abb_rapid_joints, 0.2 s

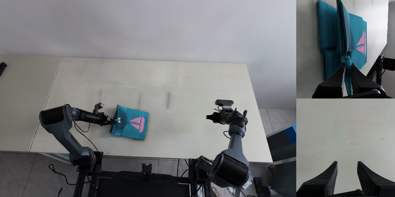R joints -25 73 -41 15 42 -35, 259 -381 143, 41 1 -91, 1 -100 -1, 37. L joints 21 108 -31 -62 59 79, 223 203 55, 7 -79 -61, -15 -62 77, 12. Camera -127 -18 1044, 47 3 -88, 7 -100 1
T_ROB_R: MoveAbsJ [-24.8,73.4,-40.8,15.0,42.2,-34.7], vmax, fine, tool0;
T_ROB_R: g_MoveTo 37.2;
T_ROB_L: MoveAbsJ [20.5,108.0,-30.5,-62.0,58.8,79.1], vmax, fine, tool0;
T_ROB_L: g_MoveTo 11.7;

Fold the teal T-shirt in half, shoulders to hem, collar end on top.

T_ROB_R: g_MoveTo 38.2;
T_ROB_L: MoveAbsJ [20.1,107.6,-30.4,-62.2,58.0,78.7], vmax, fine, tool0;
T_ROB_L: g_MoveTo 0.0;
